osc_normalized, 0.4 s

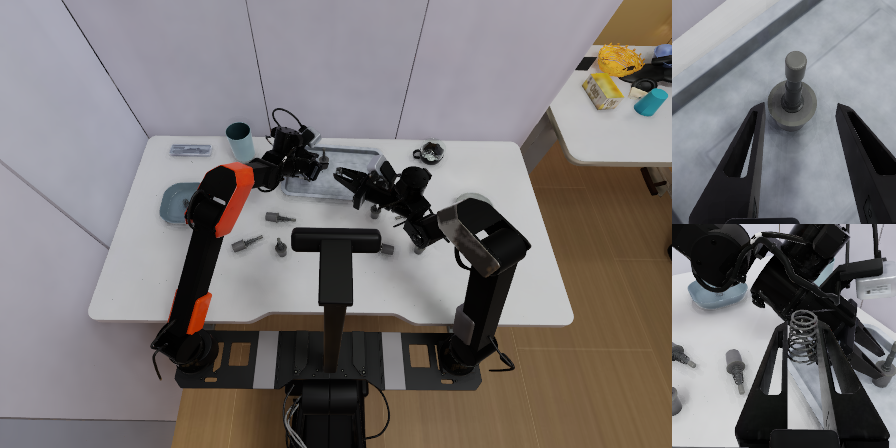R 355 -24 201, 48 88 1, 88 -48 0, 17. L 520 26 49, 58 -59 -57, -71 -70 0, 41. Camera -163 -8 873, 49 -1 -87, 1 -100 2

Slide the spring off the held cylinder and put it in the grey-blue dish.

[0.017, 0.067, -0.067, -0.002, 0.008, -0.027, 0.99, -0.170, 0.052, 0.285, 0.058, 0.077, 0.057, 0.10]
